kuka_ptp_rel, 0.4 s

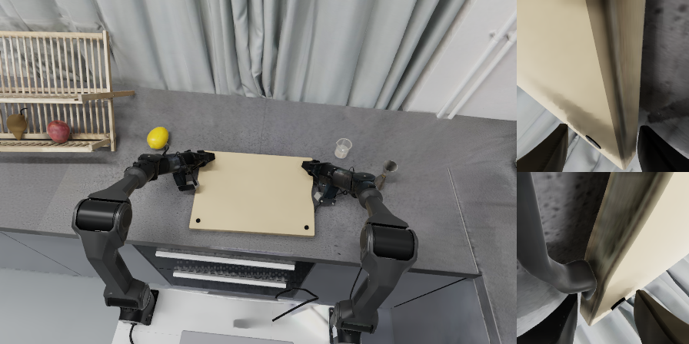R joints -3 103 -61 83 37 115, 448 -178 33, 60 56 -57, -19 79 58, 42. L joints 0 103 -61 -84 36 -117, 447 169 31, 60 -56 -57, 18 79 -59, 49. Camera -126 -37 883, 53 3 -85, 9 -100 2

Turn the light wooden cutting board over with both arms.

R: PTP_REL {A1 -5.01, A2 -0.95, A3 -0.13, A4 -5.75, A5 6.28, A6 -2.09}
R: GRIP(57.5)
L: PTP_REL {A1 4.68, A2 -1.19, A3 -0.18, A4 6.00, A5 5.56, A6 3.81}
L: GRIP(63.6)
